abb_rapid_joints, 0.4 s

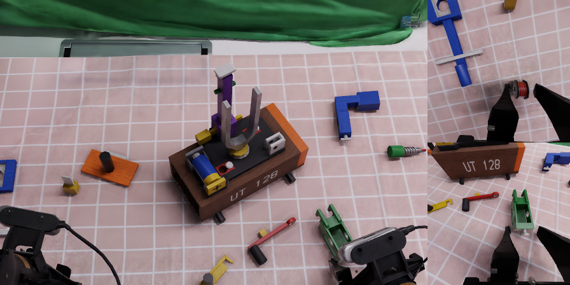R joints 16 89 -13 -10 -26 4, 272 -192 24, 63 28 -72, 41 -91 0, 58. L joints -7 75 -29 -3 33 5, 225 270 43, 25 -4 -97, -19 -98 0, 47. Camera -1 14 861, 49 1 -87, 3 -100 0
T_ROB_R: MoveAbsJ [16.4,89.5,-13.2,-9.6,-26.5,3.7], vmax, fine, tool0;
T_ROB_R: g_MoveTo 57.7;
T_ROB_L: MoveAbsJ [-7.1,75.1,-28.8,-2.6,32.9,4.9], vmax, fine, tool0;
T_ROB_L: g_MoveTo 47.1;

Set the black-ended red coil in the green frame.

T_ROB_R: MoveAbsJ [16.5,89.6,-14.0,-9.6,-27.1,3.6], vmax, fine, tool0;
T_ROB_R: g_MoveTo 58.1;
T_ROB_L: MoveAbsJ [-7.1,75.9,-28.8,-3.5,32.2,5.9], vmax, fine, tool0;
T_ROB_L: g_MoveTo 47.7;
